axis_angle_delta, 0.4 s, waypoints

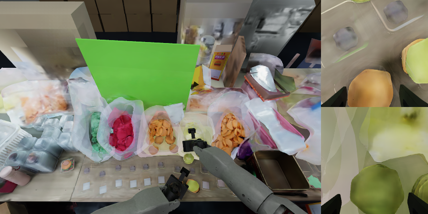R 564 -139 41, 48 9 -87, 13 -99 -3, 74. L 335 -46 47, 42 -28 -86, -59 -81 -2, 59. Base. Camera 159 59 943, 63 0 -78, 0 -100 0

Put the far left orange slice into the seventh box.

right position: 0.0 0.0 0.0; rotation: 0.32 0.86 0.41 0.1; gripper: 7.4
left position: 4.7 3.0 4.1; rotation: -0.11 0.06 0.99 6.8; gripper: 7.6
